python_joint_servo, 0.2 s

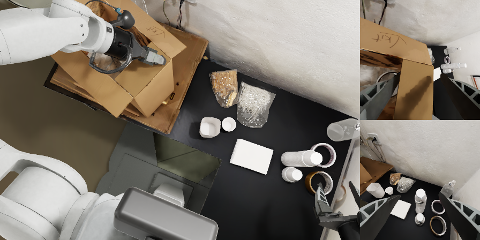R joints -144 -70 151 -128 22 30 60, 254 -386 343, 75 29 -59, 37 -93 1, 81. L joints 126 26 -99 -112 -134 30 -9, 393 193 343, 26 -60 -76, -18 -80 57, 82. Camera 146 9 1102, 15 6 -99, 39 -92 0
right.servo_j([-2.511, -1.222, 2.641, -2.235, 0.393, 0.517, 1.045])
right.gripper.move(0.081)
left.servo_j([2.192, 0.456, -1.720, -1.954, -2.335, 0.529, -0.162])
left.gripper.move(0.082)

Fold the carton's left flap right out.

right.gripper.move(0.082)
left.servo_j([2.148, 0.455, -1.712, -1.979, -2.361, 0.555, -0.138])
